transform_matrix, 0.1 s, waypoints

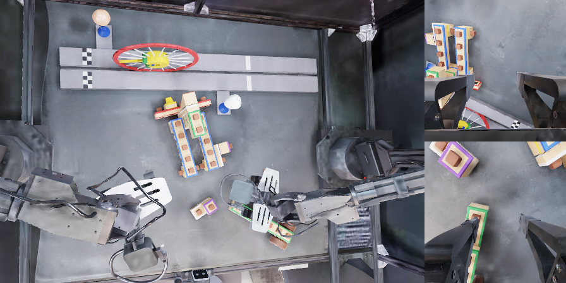R -97 -113 72, 4 22 -97, 96 -29 -3, 50. L -53 171 217, 9 -26 -96, -34 90 -27, 49. Camera -4 197 870, 7 -27 -96, -2 -96 27
right matrix: 0.294 0.955 0.037 -0.097 0.930 -0.295 0.221 -0.113 0.222 -0.030 -0.975 0.072; gripper: 0.050
left matrix: -0.938 -0.336 0.089 -0.053 -0.347 0.902 -0.256 0.171 0.005 -0.271 -0.963 0.217; gripper: 0.049

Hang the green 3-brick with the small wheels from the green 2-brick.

right matrix: 0.464 0.886 -0.010 -0.124 0.886 -0.464 0.017 -0.109 0.011 -0.017 -1.000 0.070
left matrix: -0.888 -0.454 -0.078 -0.057 -0.378 0.815 -0.440 0.214 0.263 -0.361 -0.895 0.235; gripper: 0.050
